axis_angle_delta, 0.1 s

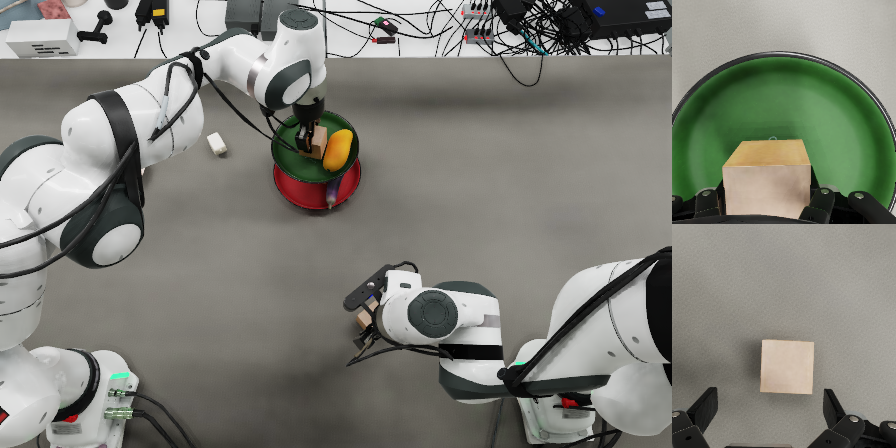R 105 -119 112, 13 11 -98, 63 -78 0, 89. L 552 27 176, -4 -2 -100, 96 -29 -3, 59. Camera -55 -1 1053, 39 -3 -92, -3 -100 2

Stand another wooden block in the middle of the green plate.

right position: 0.2 -1.4 -1.0; rotation: -0.35 -0.03 -0.94 1.0; gripper: 8.9
left position: 0.6 -0.4 -0.4; rotation: 0.51 -0.69 0.51 2.9; gripper: 1.9
